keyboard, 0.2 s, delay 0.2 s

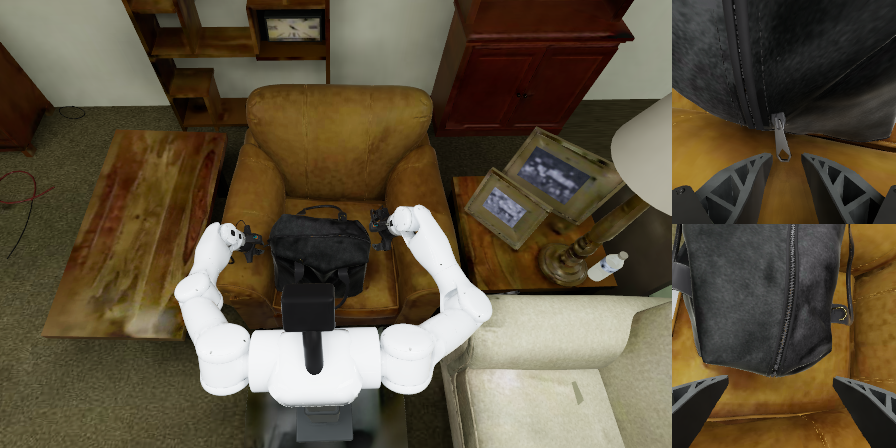R 149 1264 691, -39 88 27, -6 -32 95, 87. L -289 1433 716, 41 87 27, 14 23 -96, 33. Camera 1755, 1 87 50, 100 -1 0

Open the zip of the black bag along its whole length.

L> a16 r28 s10 i3 z27
